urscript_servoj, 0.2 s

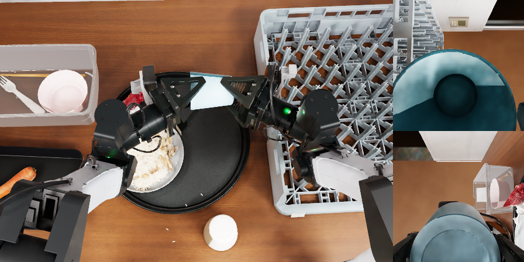R joints 14 99 37 60 -46 89, 377 -24 201, 49 87 -2, -2 -1 -100, 62. L joints -15 96 34 60 45 -89, 367 32 206, 51 -86 -1, 1 0 100, 93. Camera 24 43 888, 36 -1 -93, -2 -100 0
servoj([0.2510, 1.7239, 0.6427, 1.0487, -0.8080, 1.5555]) # right
rq_move(85) # right
servoj([-0.2535, 1.6693, 0.5913, 1.0542, 0.7797, -1.5515]) # left
rq_move(2) # left

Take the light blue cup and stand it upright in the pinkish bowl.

rq_move(97) # right
servoj([-0.2325, 1.7038, 0.6238, 1.0523, 0.8035, -1.5519]) # left
rq_move(0) # left
